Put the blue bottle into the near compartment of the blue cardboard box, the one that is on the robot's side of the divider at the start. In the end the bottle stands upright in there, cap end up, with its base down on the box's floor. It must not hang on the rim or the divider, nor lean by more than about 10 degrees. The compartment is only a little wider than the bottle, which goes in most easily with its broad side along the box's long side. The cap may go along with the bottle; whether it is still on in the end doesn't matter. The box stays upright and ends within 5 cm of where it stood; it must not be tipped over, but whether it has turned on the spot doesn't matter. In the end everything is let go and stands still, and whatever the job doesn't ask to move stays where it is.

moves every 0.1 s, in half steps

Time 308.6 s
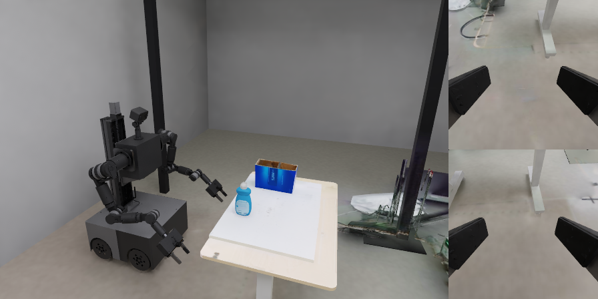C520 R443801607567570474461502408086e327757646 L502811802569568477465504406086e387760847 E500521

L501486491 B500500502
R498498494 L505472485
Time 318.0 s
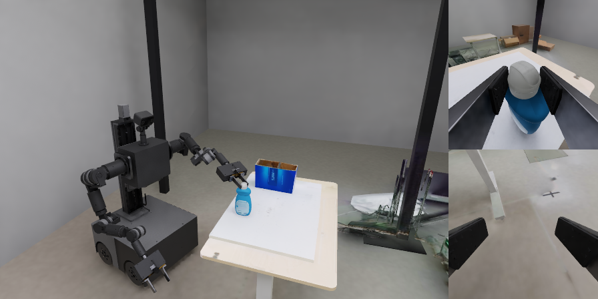C520 R421801552558570457438502421086e319756621 L529683610552534422417501445037e469681731 E500521

L499500498500500500464
L500500500500500500464
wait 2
L500484500
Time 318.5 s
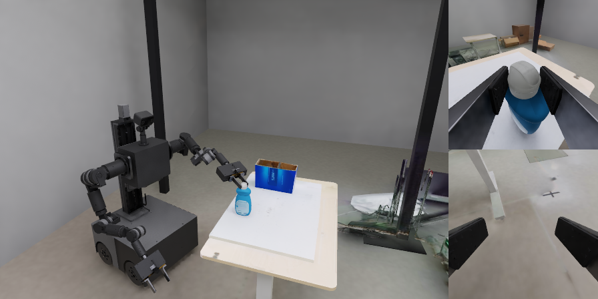C520 R421801552558570457439502421086e319755621 L529683610552534422417501445037e469680731 E500521

L501470502
L507446513
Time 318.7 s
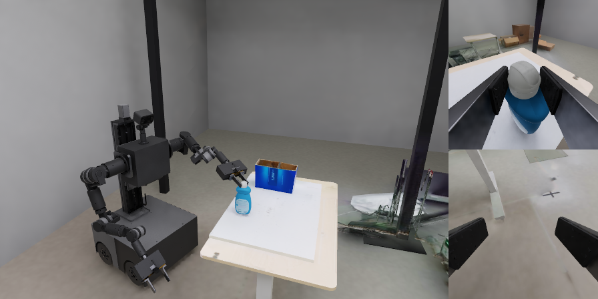C520 R421801552558570457438502421086e319752621 L529680610552535422417500445037e469677731 E500521

L512430523
L524416544
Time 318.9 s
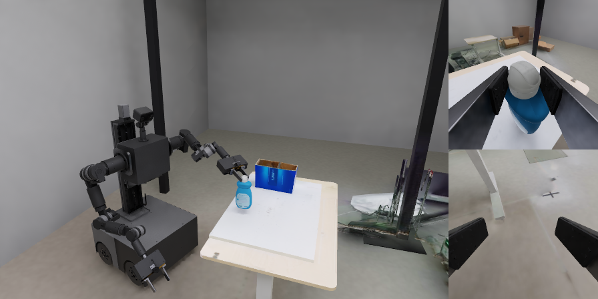C520 R421799552558570457438502421086e319748622 L531672613552534422416501445037e471673733 E500521

R501508502 L533408560500502500490
R500512500 L542410576e530480528
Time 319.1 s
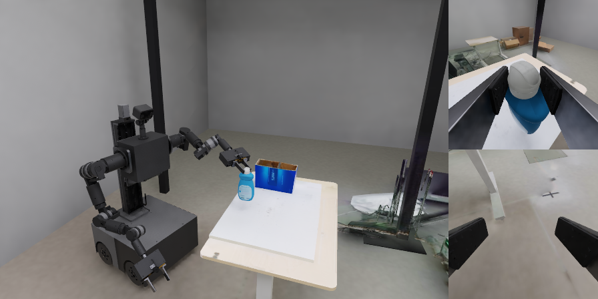C520 R421799552557570457438502421086e319745622 L535662621551534421416501446037e475671736 E500521

R501512502 L545416583500502500490e533482533
R500516503 L548428591500504503490
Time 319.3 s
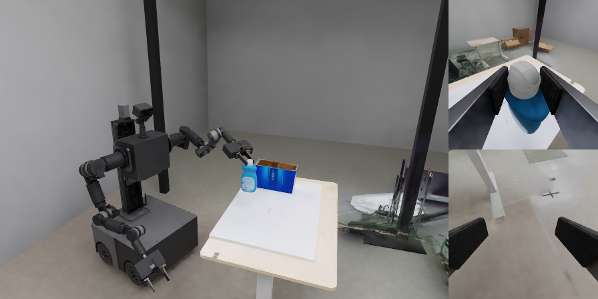C520 R421799552557570457438502421086e320742622 L539654630550535421415501447037e478669740 E500521

R500510503 L553430597
R500510500 L554440599500502500490
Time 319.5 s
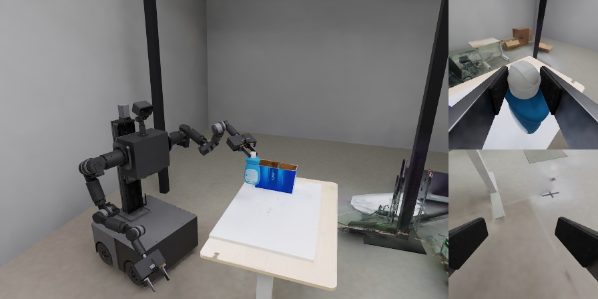C520 R421799552557570457438502421086e320739623 L545648640549535420414501448037e483666745 E500521

R500512500 L555446601
R500514500 L556454605500504500490
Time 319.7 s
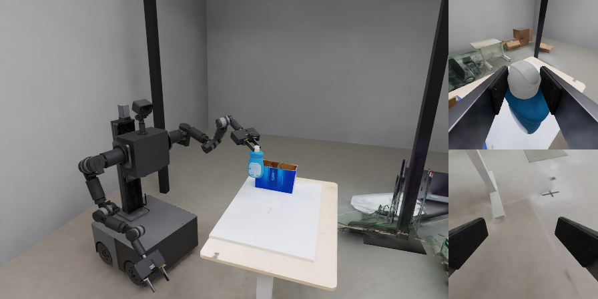C520 R420800552557570457438502421086e320737623 L551643651548535420414501449037e487665751 E500521

R501510502 L556460608
R500510503 L558468608498502501490
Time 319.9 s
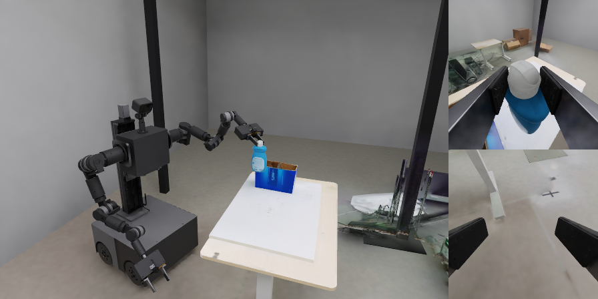C520 R421800553557570457438502421086e321735623 L557639662547535419413501450037e491663758 E500521

R498510501 L558472608
R500512500 L556482605501504502490
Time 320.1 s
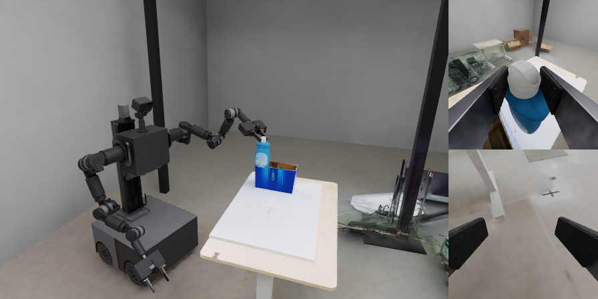C520 R420801553557570457438502421086e321733623 L563637673546535418413501452037e494661765 E500521

R500506500 L553486600
R501506502e503492500 L544492584e520488565
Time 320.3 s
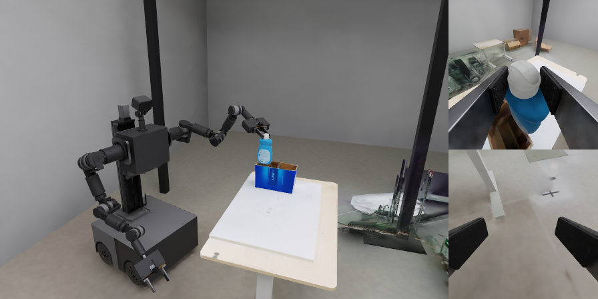C520 R420800553557570457438502421086e322731623 L568636683545535418412500452037e497659772 E500521

R498510501 L536500570
R498508501 L525500548
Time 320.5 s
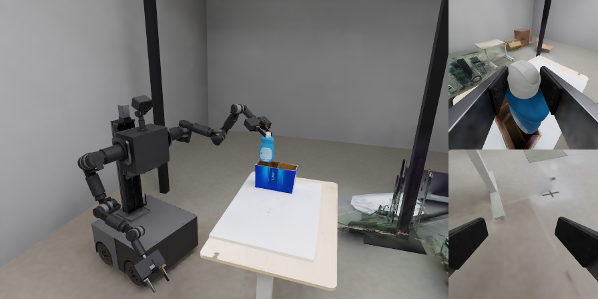C520 R421801553557570457438502421086e322731623 L572636690545535418412500452037e498659777 E500521

R500506500 L519500533
L509500516
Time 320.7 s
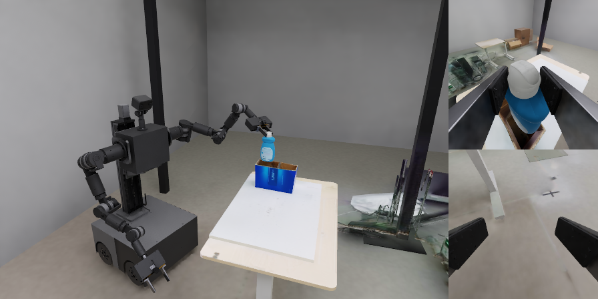C520 R421801553557570457438502421086e322730623 L573636693545536418412500452037e498658779 E500521

L502500506e502502513
Le503502510
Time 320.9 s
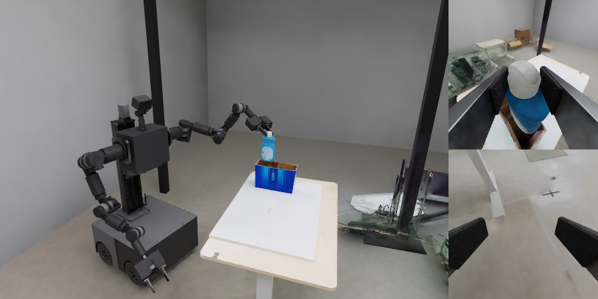C520 R421801553557570457438502421086e322730623 L573636693545535418412501452037e499658780 E500521

hold
hold
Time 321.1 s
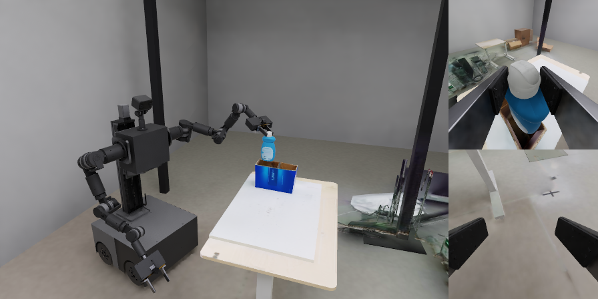C520 R421801553557570457438502421086e322730623 L573636694545535418412501452037e499658781 E500521

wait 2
L504510502499502498490
L506522505
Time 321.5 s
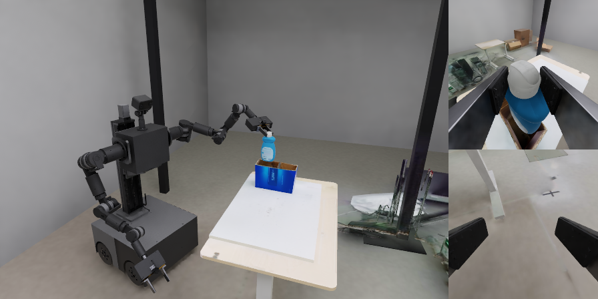C520 R421801553557570457438502421086e322730623 L573637694544535417412501453037e499659781 E500521

L507544507
L509558506498504501490
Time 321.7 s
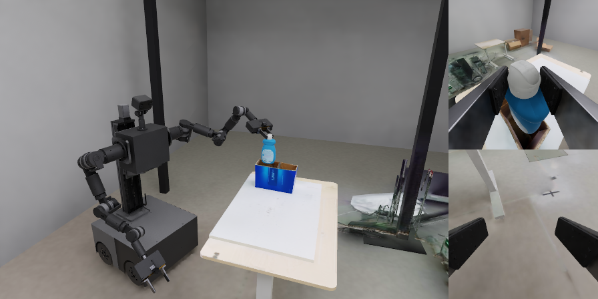C520 R421801553557570457438502421086e322730623 L574642694544534417411501454037e499663782 E500521

L504574502
L501580502
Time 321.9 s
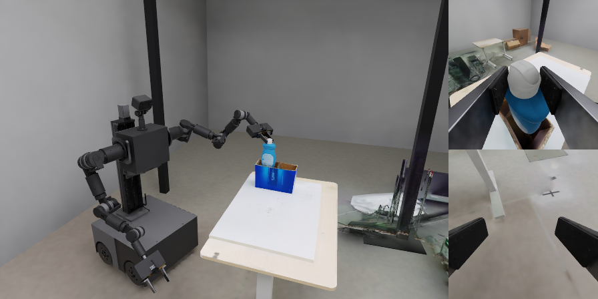C520 R421801553557570457438502421086e322730623 L574650694543534416411500455037e498669783 E500521

L500584500
L500582500
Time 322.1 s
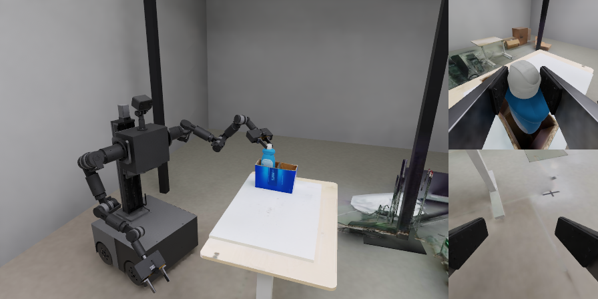C520 R421801553557570457438502421086e322730623 L574659694542534416411500455037e497676785 E500521

L502582499
L502582499
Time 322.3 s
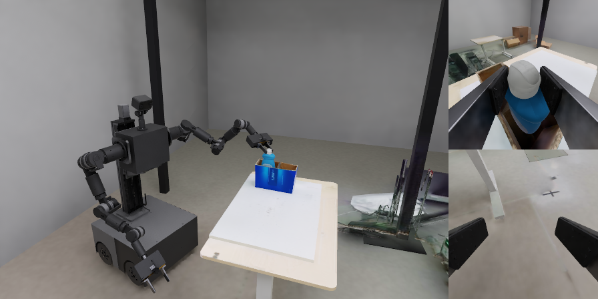C520 R421801553557570457438502421086e322730623 L575668695543534416411500455037e495682786 E500521

L500572500
L500562500
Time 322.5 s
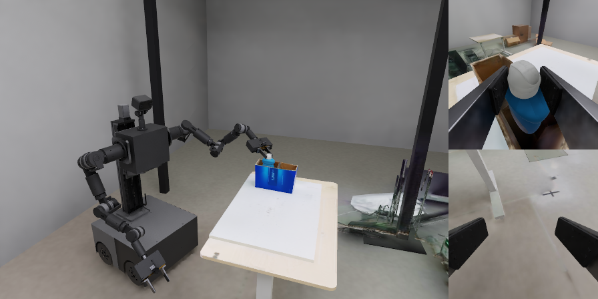C520 R421801553557570457438502421086e322730623 L575675695543535416411500455037e493687787 E500521

L500552500
L500542500
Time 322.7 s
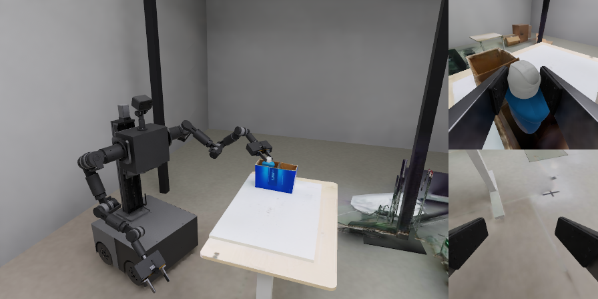C520 R421801553557570457438502421086e322730623 L575681695543535416411500455037e492690787 E500521

L500530500
L500518500
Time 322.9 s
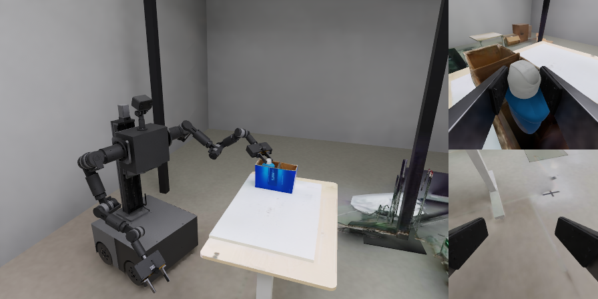C520 R421801553557570457438502421086e322730623 L575683695543534416411500454037e491691787 E500521

L499508498
hold
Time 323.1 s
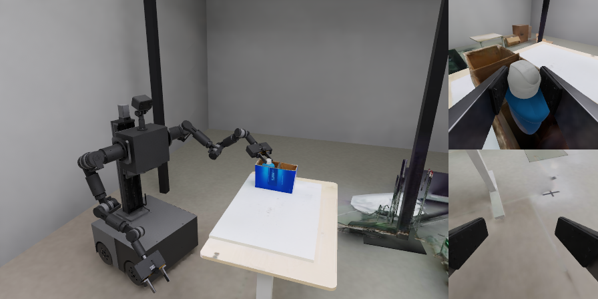C520 R421801553557570457438502421086e322730623 L575683695543534416411501455037e491691787 E500521

hold
hold
L498500501500500500523
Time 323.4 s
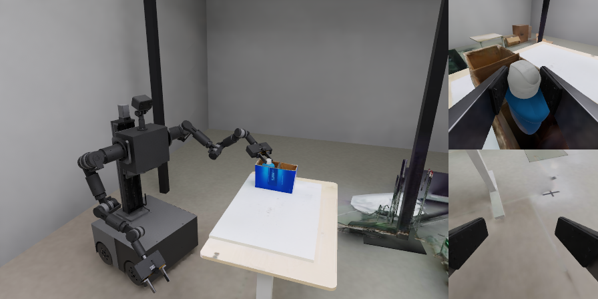C520 R421801553557570457438502421086e322730623 L575683695543534416411501455040e491692787 E500521

L498500501500500500523
L500500500500500500515
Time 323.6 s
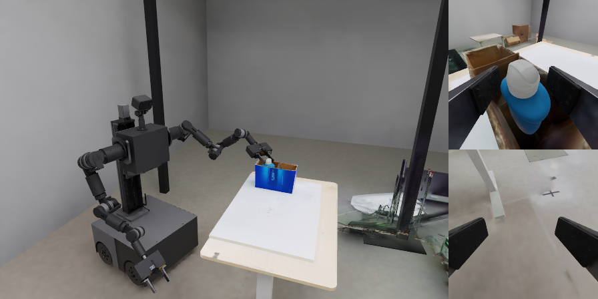C520 R421801553557570457438502421086e322730623 L575683695543534416411501455059e491692787 E500521

hold
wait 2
L495488511
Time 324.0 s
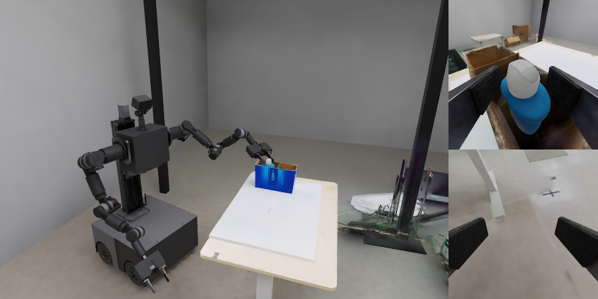C520 R421801553557570457438502421086e322730623 L574683695543534416411501455059e491692788 E500521

L491478519
L483462532500498500511
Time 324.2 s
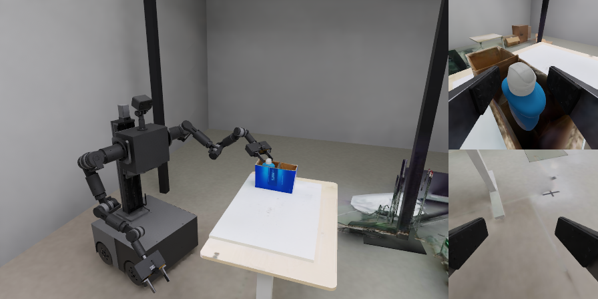C520 R420801553557570457438502421086e322730623 L573680697543534416411501455062e491691789 E500521

L477452544500500500511
L478448548502500499512
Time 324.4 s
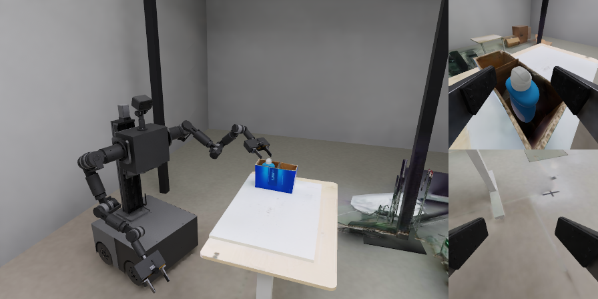C520 R420801553557570457438502421086e322730623 L570675702543534416411501455072e492691792 E500521

L478448548500500500509
L483458537500500500510
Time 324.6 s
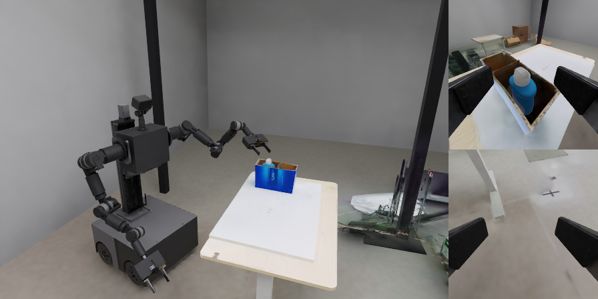C520 R420801553557570457438502421086e322730623 L568670706543534416411501455081e492690795 E500521

L487472527500500500508
L494486512
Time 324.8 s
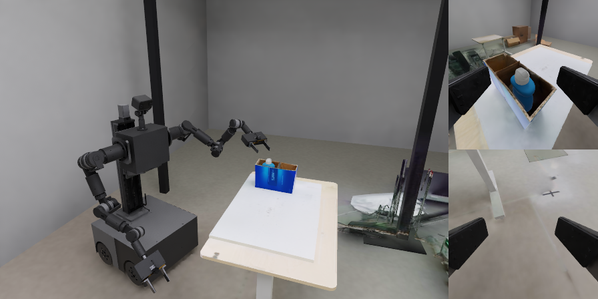C520 R421801553557570457438502421086e322730623 L567667709543534416411501455085e492689796 E500521

L500496503
hold
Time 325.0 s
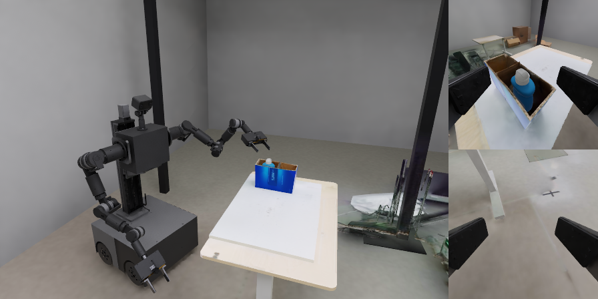C520 R421801553557570457438502421086e322730623 L567667709543534416411501455085e492689796 E500521

hold
hold
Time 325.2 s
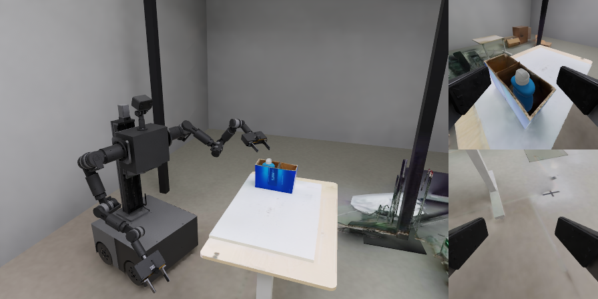C520 R421801553557570457438502421086e322730623 L567667709543534416411501455085e492689796 E500521

hold
hold
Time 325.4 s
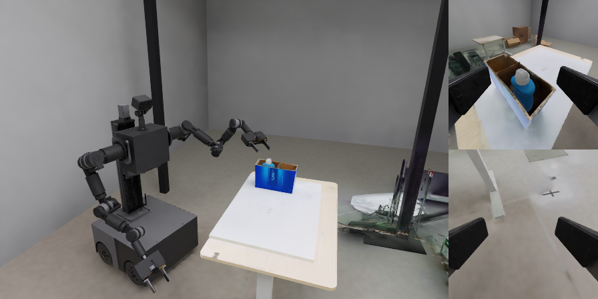C520 R421801553557570457438502421086e322730623 L567667709543534416411501455085e492689796 E500521

hold
hold
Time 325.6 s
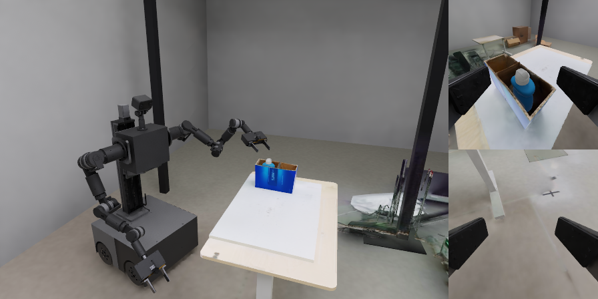C520 R421801553557570457438502421086e322730623 L567667709543534416411501455085e492689796 E500521

hold
hold
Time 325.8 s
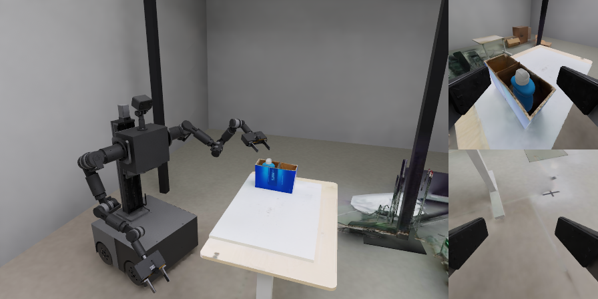C520 R421801553557570457438502421086e322730623 L567667709543534416411501455085e492689796 E500521

hold
hold
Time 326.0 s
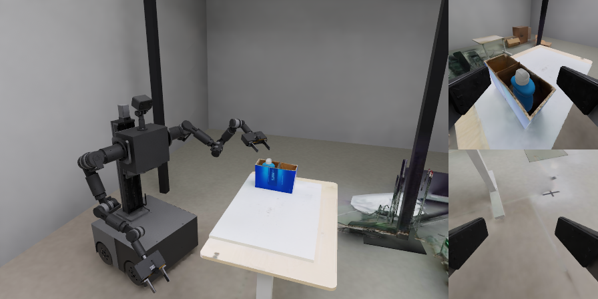C520 R421801553557570457438502421086e322730623 L567667709543534416411501455085e492689796 E500521

done
